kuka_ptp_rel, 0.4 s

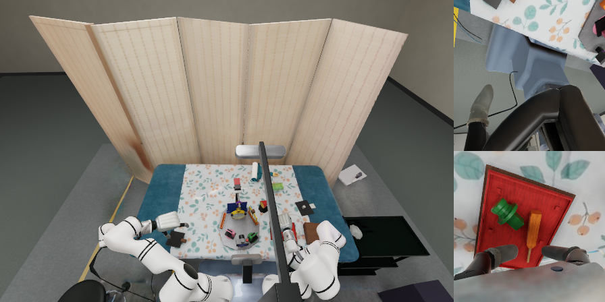R joints 42 -94 -5 -106 -35 94 -74, 350 -276 54, 12 -21 -97, 97 22 7, 30, tips 1 94 117, -11 124 144, -15 84 77, -31 79 71, -50 84 67. L joints -46 -49 41 -65 119 107 -17, 259 333 245, -37 -36 -86, 43 -88 18, 89, tips 33 75 140, 45 151 142, 39 79 81, 55 75 68, 71 79 61. Camera -112 74 1216, 70 -1 -72, -2 -100 -1

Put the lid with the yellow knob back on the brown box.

R: PTP_REL {A1 -8.41, A2 22.46, A3 -4.81, A4 -6.57, A5 -10.93, A6 -11.53, A7 26.09}
R: GRIP(36.8)
L: GRIP(94.2)
